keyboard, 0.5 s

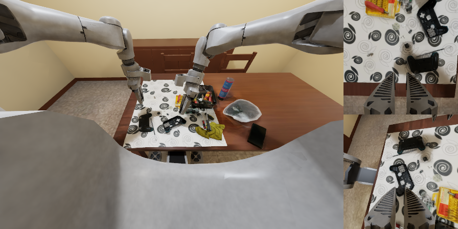R 58 456 404, -28 91 -31, -17 27 95, 24. L -210 450 505, 0 100 0, 4 0 -100, 36. Base. Head 0 51. Camera 560, -1 77 64, 100 1 0

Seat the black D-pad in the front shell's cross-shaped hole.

R> a17 f38 w9 i19 q20 l11 x5 L> a2 r1 w1
